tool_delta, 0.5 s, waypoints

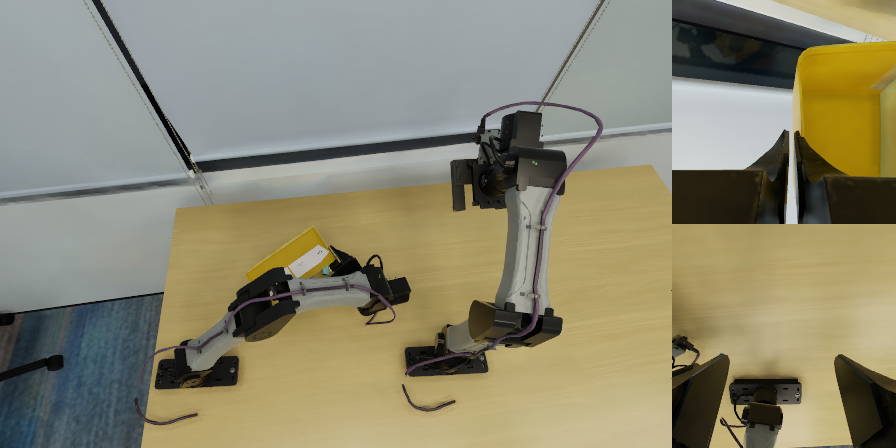R 294 672 434, -2 88 48, 100 -1 5, 87. L -20 873 419, -37 47 80, -82 23 -52, 4. Camera 998, -1 87 50, 100 1 0

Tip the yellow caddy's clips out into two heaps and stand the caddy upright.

R500500500 L452510472519489485496
